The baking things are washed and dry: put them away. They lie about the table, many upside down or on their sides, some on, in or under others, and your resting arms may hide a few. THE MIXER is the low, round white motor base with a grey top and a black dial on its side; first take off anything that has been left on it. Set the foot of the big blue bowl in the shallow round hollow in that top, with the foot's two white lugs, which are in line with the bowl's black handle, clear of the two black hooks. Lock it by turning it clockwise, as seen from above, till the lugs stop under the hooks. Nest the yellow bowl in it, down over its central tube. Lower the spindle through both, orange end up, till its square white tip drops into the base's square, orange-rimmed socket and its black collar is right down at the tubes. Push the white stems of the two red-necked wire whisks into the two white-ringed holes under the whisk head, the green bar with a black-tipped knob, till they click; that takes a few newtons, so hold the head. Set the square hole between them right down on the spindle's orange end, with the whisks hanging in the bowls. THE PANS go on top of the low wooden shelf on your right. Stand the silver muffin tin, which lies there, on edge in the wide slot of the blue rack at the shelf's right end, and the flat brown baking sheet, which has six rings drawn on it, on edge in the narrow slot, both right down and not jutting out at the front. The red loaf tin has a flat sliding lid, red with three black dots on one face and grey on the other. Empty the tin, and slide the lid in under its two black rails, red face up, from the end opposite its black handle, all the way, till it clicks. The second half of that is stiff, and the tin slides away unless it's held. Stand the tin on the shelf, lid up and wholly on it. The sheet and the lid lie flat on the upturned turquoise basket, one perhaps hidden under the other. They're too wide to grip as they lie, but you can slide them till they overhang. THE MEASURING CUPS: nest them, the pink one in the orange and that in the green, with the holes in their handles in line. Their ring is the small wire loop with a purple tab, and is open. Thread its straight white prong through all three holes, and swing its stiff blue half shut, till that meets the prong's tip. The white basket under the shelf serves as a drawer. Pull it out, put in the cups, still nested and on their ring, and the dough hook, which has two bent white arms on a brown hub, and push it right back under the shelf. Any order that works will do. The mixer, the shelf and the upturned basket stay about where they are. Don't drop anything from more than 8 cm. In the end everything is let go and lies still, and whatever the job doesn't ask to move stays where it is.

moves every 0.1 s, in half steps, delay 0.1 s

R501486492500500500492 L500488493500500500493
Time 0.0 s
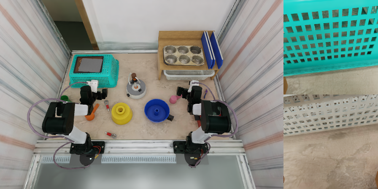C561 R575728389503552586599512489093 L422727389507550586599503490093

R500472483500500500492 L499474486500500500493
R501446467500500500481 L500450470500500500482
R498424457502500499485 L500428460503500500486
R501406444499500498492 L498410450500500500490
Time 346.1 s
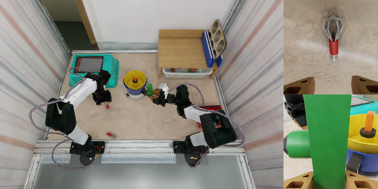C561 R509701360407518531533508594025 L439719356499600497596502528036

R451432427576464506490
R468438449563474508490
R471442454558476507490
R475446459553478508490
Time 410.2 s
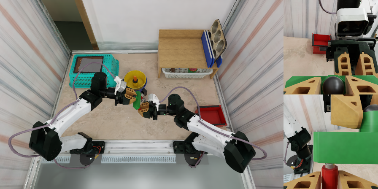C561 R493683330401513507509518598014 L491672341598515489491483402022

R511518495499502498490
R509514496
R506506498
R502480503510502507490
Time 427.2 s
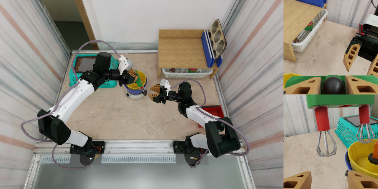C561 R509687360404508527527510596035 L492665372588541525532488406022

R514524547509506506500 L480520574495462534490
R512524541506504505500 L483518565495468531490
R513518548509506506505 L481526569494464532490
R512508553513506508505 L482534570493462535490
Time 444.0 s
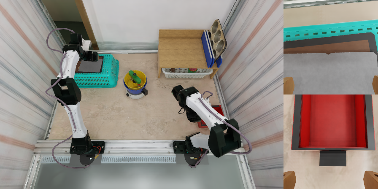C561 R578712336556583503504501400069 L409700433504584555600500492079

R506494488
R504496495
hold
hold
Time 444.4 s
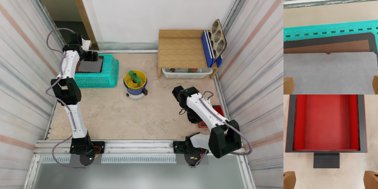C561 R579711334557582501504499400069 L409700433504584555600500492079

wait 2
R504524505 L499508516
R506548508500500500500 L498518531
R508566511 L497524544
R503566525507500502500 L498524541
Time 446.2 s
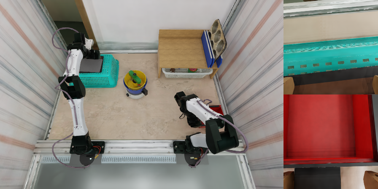C561 R583727332556583498501497400069 L408709446504583555600500492079

R500508520506498498500 L503498498
R501506519506498498500
R500506517
R501506514
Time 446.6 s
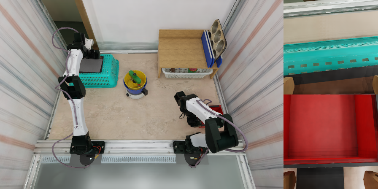C561 R583728334556583499501498400069 L408708445504583555600500492079

R500504510
R499502506
hold
hold
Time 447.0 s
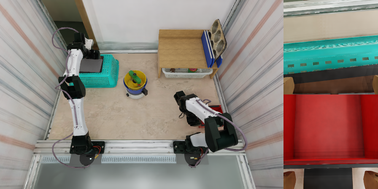C561 R583728335557582501502500400069 L408709445504584554600500492079

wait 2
L498504501
L500510500
L500514500
L500520500
L500518503
L499512506
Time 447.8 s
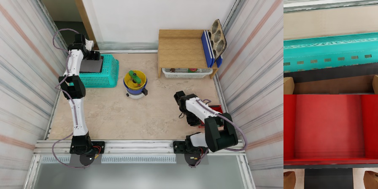C561 R583728335557582501502500400069 L408711445504584553600500492079

L500500500
L500500500
hold
hold
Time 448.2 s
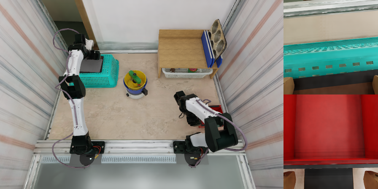C561 R583728335557582501502500400069 L408711446504583555600501492079

L500502497
L500504497
hold
hold
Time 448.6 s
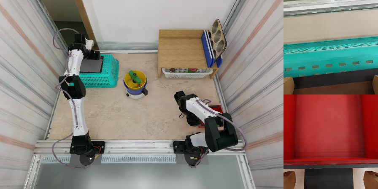C561 R583728335557582501502500400069 L408711446504584555600500492079

hold
R502500499498500501460 L501500504506502501500
R502500499498500501460 L504500509508504501500
R499500498498500501460 L511502495506516501500
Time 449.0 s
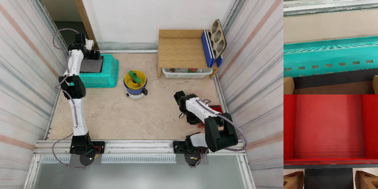C561 R583728335557582501502500400047 L408711446504583555600501492079

R499500498498500501460 L520504473503526500500
R499500498498500501460 L525506452498538501500
R499500498498500501460 L532508439494548502500
L532508432491552501500
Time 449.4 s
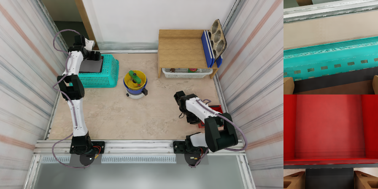C561 R583728335557582501502500400044 L409711446509581558599501484079

L527510428491554501500
L520512423491554501500
L518512420491554501500
L515512432490542503500
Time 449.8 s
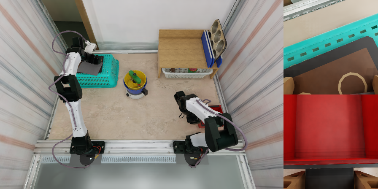C561 R583728335557582501502500400044 L412711439521581555593501463079

L512512435490538503500
L510512433488534501500
L508514430487532502500
L507514428486530501500
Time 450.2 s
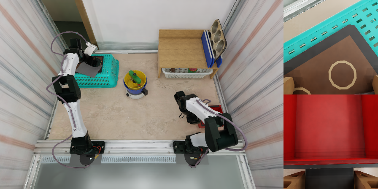C561 R583728335557582501502500400044 L413710436529580552586502449079

L506514436486522501500
L501514440486518501500
L493512443486512501500
L487512442486510501500
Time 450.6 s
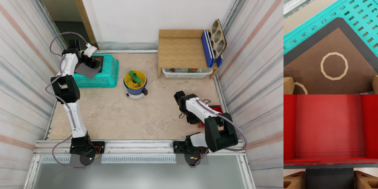C561 R583728335557582501502500400044 L414710434533580550581503442079

L486512443486508501500
L489512448487508502500
L492512452487506502500
L494512455487506502500
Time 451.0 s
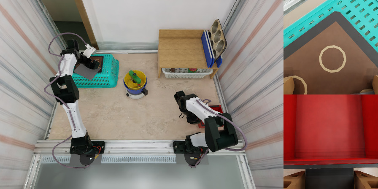C561 R583728335557582501502499400044 L413711432535580549580502440079

L494510455487504502500
L493512456487504502500
L494510462487502502500
L496510468490502503500
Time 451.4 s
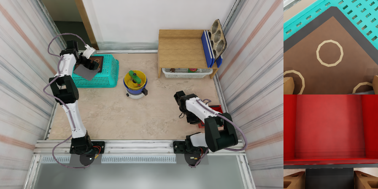C561 R583728335557582501502499400044 L412711430536581547579501439079

L498510474490502503500
L499508481492502503500
L499508491
L498506494
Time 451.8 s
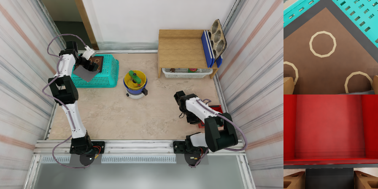C561 R583728335557582501502499400044 L412711427536582544578500437079

L499506496
L499506496
R499474506 L500484497496496498500
R500448510 L499462496
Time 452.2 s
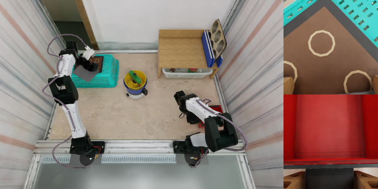C561 R583728335556583500502499400044 L412711427536582544577500437079

R497436517502484499490 L505450489502486489500
R501432522505470494490 L509440491511478482500
R504444519507456490490 L512438496523470473496
R501456522507448490490 L515434504531466468500
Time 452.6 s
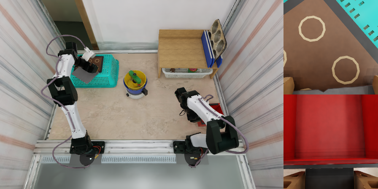C561 R581722336552586501508496400044 L412710420535585540580494441079

R500466527509442489490 L519432519538464464490
R500472527511440487490 L520428530543464464492
R498480528511440487490 L522424533544464463489
R496482535515440489490 L522420533544464463493
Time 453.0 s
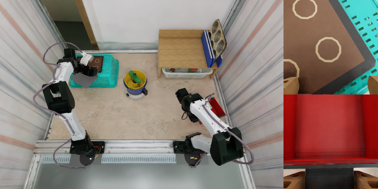C561 R579718336549586512533495406044 L414710413536579549589488455067

R492480543517440490490 L522418531546464461490
R490478547521440492490 L524416529546466461493
R488478551522440493490 L526418528545466460489
R486478552522440493490 L524412529546468461493
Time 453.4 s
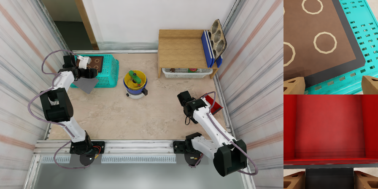C561 R578717335543587523558493419044 L415708409534570562594479472055

R486476555524440495490 L524408529549468462489
R487472557526442496490 L527396530551468465493
R487470559526442496490 L524392529552466467489
R485468561528442497490 L521382532556464469493
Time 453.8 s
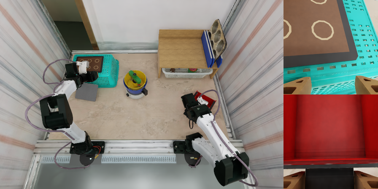C561 R576717336532589533579494439044 L418710405532563571593467488041

R482468563528442497490 L515378531559464469490
R480466564530440498490 L516378528559464469493
R478462565533440498490 L513376528560464466493
R480460567534440500490 L513374525560462466500
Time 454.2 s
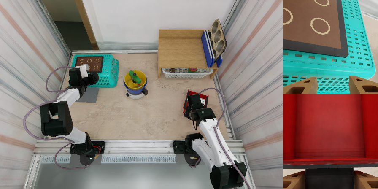C561 R574717336520591538593495463044 L420709402525554581590457501029

R479458570534438500490 L512374523560462466500
R478456571536438498490 L510374520561462465500
R477452574539436499490 L507376520561462465500
R477450577540436500490 L505378516562462462500
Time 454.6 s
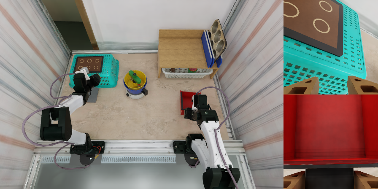C561 R571717337503592539600500491044 L422707399513544589584447514027

R478446578540436500490 L503380515562462462500
R479440580542434499490 L502380513563460461500
R480436581543434498490 L499382513563460461500
R482432580546434499490 L497386512565460460500
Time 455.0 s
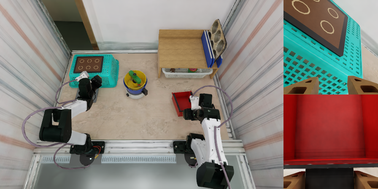C561 R569717338489592538599506514044 L423707397502536593576439522027

R481436576545434497490 L494394512564460458500
R481440569542434496490 L494404509561460458500
R482442563540434498490 L494418509558462457500
R483446557537434500490 L492426506557462456500
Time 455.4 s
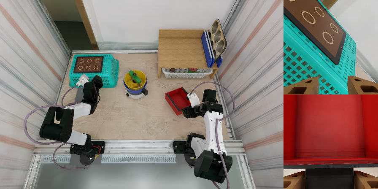C561 R566714342474590536591509541044 L423705396488525596565429527027

R482450553534434500490 L489432505559462455500
R479454550533434501490 L488436504559462455500
R480456547533436501490 L488440504557462453500
R480458544531436502490 L488444504559462452500
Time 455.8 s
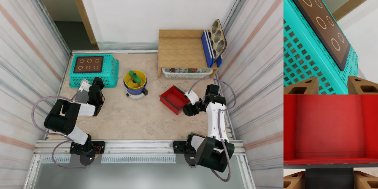C561 R564711345462588530575510566044 L421707395473518594552420530027

R480460540530438503490 L487448502559462452500
R480464537528438504490 L487456502559462452500
R479466533526438506490 L490456503559462452500
R478468531524438505490 L491454504561464451500
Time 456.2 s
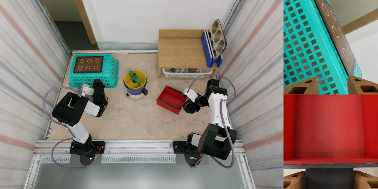C561 R562709348453586520553509584044 L419712394457513589538413531027

R476470528524442505490 L494452509562466452500
R476472525522448506490 L495450511560470453500
R477476519520458507490 L499452513555476460500
R479478518518464507490 L503456510552480462500
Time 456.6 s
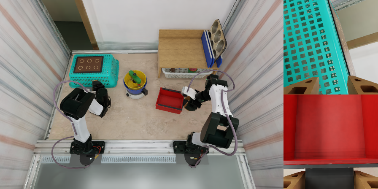C561 R561707350449585510530507595044 L416714392444509582523406526027

R477478517516466508490 L507462512548482465500
R479480518513470508490 L509464513545486467500
R480482517513474508490 L511466515542486469500
R481482514512476506490 L511468515540488470500
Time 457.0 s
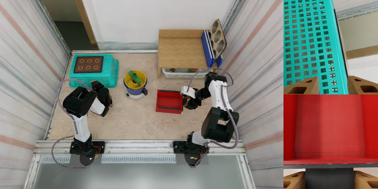C561 R560706351447585502514506599044 L414714392436507576513403520027

R482484513512480506490 L512470516538492474500
R485484513510486507490 L513472515533494478500
R487488512509490506490 L516472515532498479500
R487488512509494506490 L519466519531500482500
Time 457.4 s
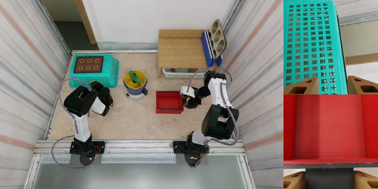C561 R559705351446584500507505600044 L413715391433507574509402517027

R487488512509496506490 L520466520530502483500
R487488512509496506490 L520468520530502483500
R489488513509498506490 L516470515527502486500
R491490511508498504490 L509476509522500489500
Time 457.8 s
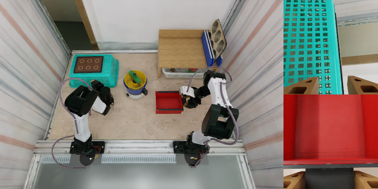C561 R559705351445584500505504600044 L415713393433505574505401511027

R494494509505500504490 L502480503516500491500
R496498505 L501486502511500495500
R501498504 L501490502506500498500
R501500504 L501494502
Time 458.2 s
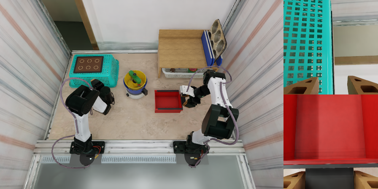C561 R557704352443582500504502600044 L415711394433502574501400504027

R502500503
R502500503
R502500503 L500504500
R502500503
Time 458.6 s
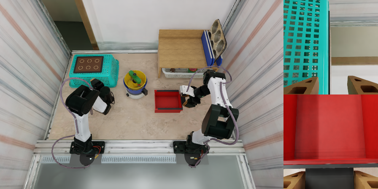C561 R557704352443582501504502600044 L415710394433501574500400502027

R502500503
R502500503
hold
hold
hold
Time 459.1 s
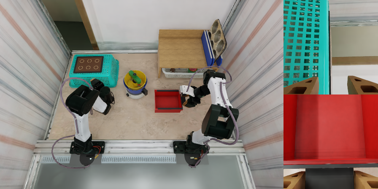C561 R557704352443582501504501600044 L415710394433501574501400503027

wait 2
L502502499495502504500
L500504497490504507500
L500504497482506513500
L499506496477508519500
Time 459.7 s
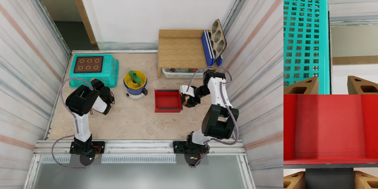C561 R557704352443582501504501600044 L415710394433502574503400505027

L497506492469510525500
L497502490464514532500
L496498488459516535500
L497494490459518535500
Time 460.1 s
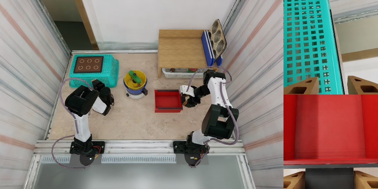C561 R557704352443582501504501600044 L416712393436505576517404521027

L496498491458518538500
L493502490457518539500
L492506489455518540500
L492504486456518537500
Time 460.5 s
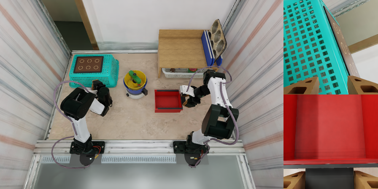C561 R557704352443582501504501600044 L416713392440509580534413535027

L492502486457518539500
L492504486457518539500
L492508486457520539500
L491508484456520537500
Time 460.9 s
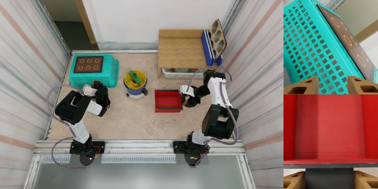C561 R557704352443582501504501600044 L416713391445515582552429548027

L491508484456520537504
L491508484456520537500
L493512483456522537500
L491514482456522537500
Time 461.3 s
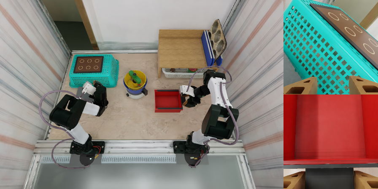C561 R557704352443582501504501600044 L415714390449522583568451555030

L491512482457522536500
L490512480457524536500
L490510480459524535500
L491508482459524535500
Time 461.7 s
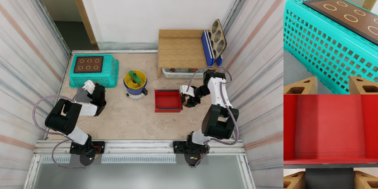C561 R557704352443582501504501600044 L415716388453530583580476555030

L494508482460526534500
L494506485460526534500
L493500488464526532500
L495496489467526529500
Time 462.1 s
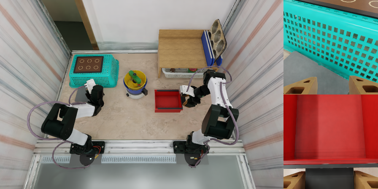C561 R557704352443582501504501600044 L414719385457541580589506545030

L498488494472524526500
L499484498477522522500
L498480501485518516500
L498480501488514511500
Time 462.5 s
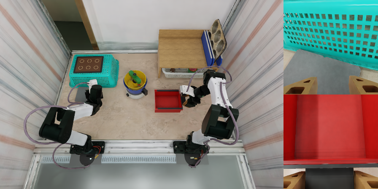C561 R557704352443582501504501600044 L413721383459548577591523533030

L497476502495510506505
L499472506500508503505
L499468508504504499500
L499468508508502497500
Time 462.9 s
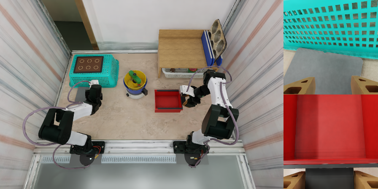C561 R557704352443582501504501600044 L413722382461553575591532526035

L498466511511500495500
L497466510512498493500
L498468511511498495500
L500480507506498495500
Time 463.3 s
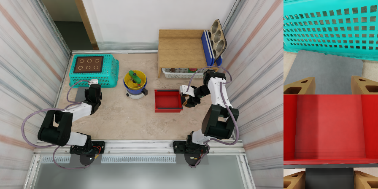C561 R557704352443582501504501600044 L413720383461551577592531526035

L500492503
hold
L499504498
hold
